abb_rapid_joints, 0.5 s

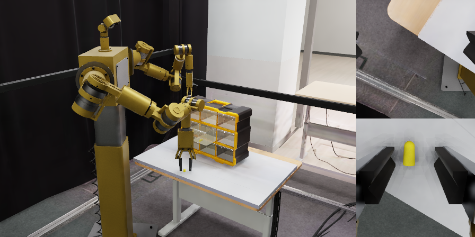R joints -33 89 32 -59 46 97 -33, 379 -91 19, 0 0 -100, 100 8 0, 40. L joints 33 49 -64 -115 -77 134 -70, 359 482 197, 4 -2 -100, 3 -100 2, 91. Camera 518 -1773 921, -10 93 -34, 99 11 0
T_ROB_R: MoveAbsJ [-32.5,88.7,32.0,-59.2,45.8,96.8,-33.0], vmax, fine, tool0;
T_ROB_R: g_MoveTo 39.7;
T_ROB_L: MoveAbsJ [33.0,49.0,-63.7,-114.6,-76.8,134.5,-69.9], vmax, fine, tool0;
T_ROB_L: g_MoveTo 91.0;

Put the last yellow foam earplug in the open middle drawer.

T_ROB_R: MoveAbsJ [-33.3,89.2,32.0,-59.5,45.1,96.8,-29.2], vmax, fine, tool0;
T_ROB_R: g_MoveTo 24.1;
